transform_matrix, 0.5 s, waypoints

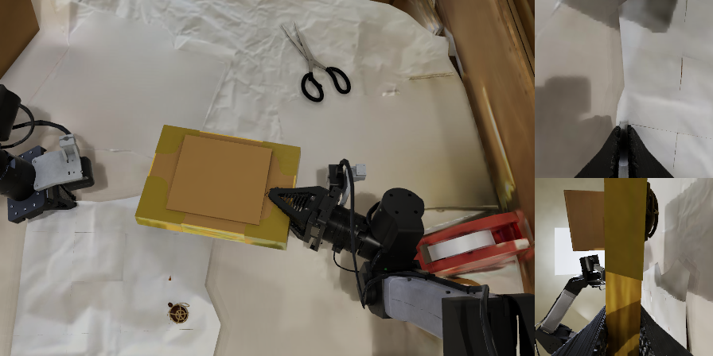R 322 -165 134, 51 85 -15, -8 -12 -99, 17. L 356 151 51, 2 -52 -85, -98 -17 8, 8. Camera 5 -12 857, 43 -18 -89, -8 -98 16
right matrix: 0.854 -0.080 0.514 0.322 -0.520 -0.122 0.845 -0.165 -0.005 -0.989 -0.145 0.134; gripper: 0.017
left matrix: 0.186 -0.982 0.018 0.356 -0.835 -0.167 -0.524 0.151 0.518 0.083 -0.851 0.051; gripper: 0.008

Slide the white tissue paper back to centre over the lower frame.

right matrix: 0.854 -0.078 0.514 0.322 -0.520 -0.122 0.845 -0.165 -0.003 -0.990 -0.144 0.134; gripper: 0.000
left matrix: 0.186 -0.983 0.003 0.356 -0.820 -0.156 -0.550 0.150 0.541 0.100 -0.835 0.061; gripper: 0.000
